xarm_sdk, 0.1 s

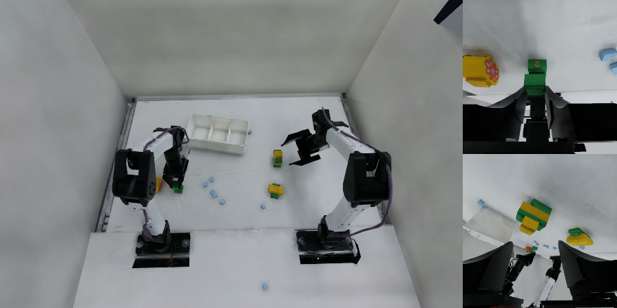R 336 -204 100, 21 37 -90, -88 -32 -34, 81. L 228 272 54, -19 3 -98, -13 -99 0, 31. Camera -172 40 961, 51 0 -86, -2 -100 -1
right.set_servo_cartesian([336.3, -203.6, 100.0, -159.3, 15.1, -64.3])
right.set_gripper_position(726)
left.set_servo_cartesian([228.3, 272.3, 53.6, -179.8, 11.0, -7.4])
left.set_gripper_position(277)

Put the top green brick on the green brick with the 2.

right.set_servo_cartesian([338.1, -206.2, 91.7, -167.3, 17.6, -73.5])
right.set_gripper_position(732)
left.set_servo_cartesian([228.3, 272.3, 53.6, -179.9, 11.1, -7.5])
left.set_gripper_position(0)
